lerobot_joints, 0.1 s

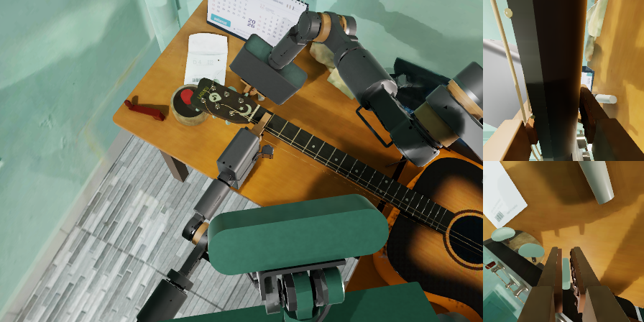R joints 31 112 51 20 63 62 38, 585 -28 75, 2 37 -93, -63 -72 -30, 5. L joints -118 -113 132 -82 19 -1 93, 501 -53 100, 75 -66 0, -2 -2 -100, 22. Camera 127 55 1089, 28 -4 -96, -15 -99 0
{"right_j1.pos": 30.6, "right_j2.pos": 112.5, "right_j3.pos": 50.9, "right_j4.pos": 20.3, "right_j5.pos": 63.3, "right_j6.pos": 62.1, "right_j7.pos": 38.0, "right_grip.pos": 8, "left_j1.pos": -118.3, "left_j2.pos": -112.5, "left_j3.pos": 132.0, "left_j4.pos": -82.4, "left_j5.pos": 19.4, "left_j6.pos": -1.1, "left_j7.pos": 93.2, "left_grip.pos": 31}

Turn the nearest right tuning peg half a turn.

{"right_j1.pos": 35.3, "right_j2.pos": 114.2, "right_j3.pos": 58.7, "right_j4.pos": 37.5, "right_j5.pos": 72.7, "right_j6.pos": 52.6, "right_j7.pos": 19.0, "right_grip.pos": 0, "left_j1.pos": -118.3, "left_j2.pos": -112.5, "left_j3.pos": 132.0, "left_j4.pos": -82.4, "left_j5.pos": 19.4, "left_j6.pos": -1.1, "left_j7.pos": 93.2, "left_grip.pos": 22}
